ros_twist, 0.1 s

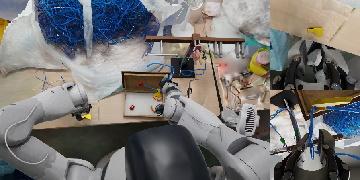R 423 -83 228, 74 8 -66, 17 93 31, 17. L 299 307 80, -2 4 -100, 46 -89 -5, 29. Camera 45 54 1144, 34 0 -94, 2 -100 0

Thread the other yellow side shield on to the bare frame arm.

right_twist: {linear: {x: 0.000, y: 0.000, z: 0.000}, angular: {x: 0.00, y: 0.00, z: 0.00}}
right_gripper: {position: 0.000}
left_twist: {linear: {x: 0.016, y: 0.007, z: -0.092}, angular: {x: 0.07, y: -0.01, z: 0.08}}
left_gripper: {position: 0.058}
